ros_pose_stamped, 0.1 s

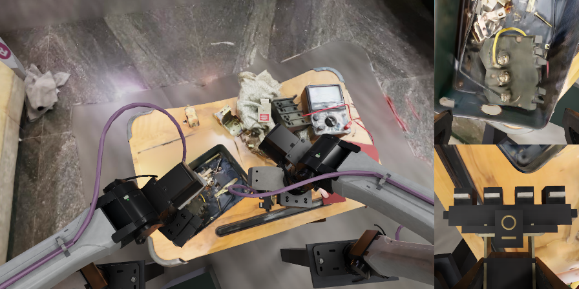R 164 -149 99, -3 5 -100, 99 -16 -4, 33. L 138 108 122, 10 -14 -99, -72 -70 2, 89. Camera 53 21 798, 33 -3 -95, -9 -100 0
right_pose: {position: {x: 0.1636, y: -0.1488, z: 0.0989}, orientation: {x: -0.763, y: -0.646, z: -0.005, w: 0.030}}
right_gripper: {position: 0.0327}
left_pose: {position: {x: 0.1381, y: 0.1083, z: 0.1218}, orientation: {x: 0.918, y: -0.386, z: 0.073, w: 0.043}}
left_gripper: {position: 0.0886}

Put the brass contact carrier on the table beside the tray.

right_pose: {position: {x: 0.1702, y: -0.1558, z: 0.0868}, orientation: {x: -0.765, y: -0.644, z: -0.017, w: 0.012}}
right_gripper: {position: 0.0227}
left_pose: {position: {x: 0.1378, y: 0.1050, z: 0.1058}, orientation: {x: 0.925, y: -0.371, z: 0.076, w: 0.031}}
left_gripper: {position: 0.0896}
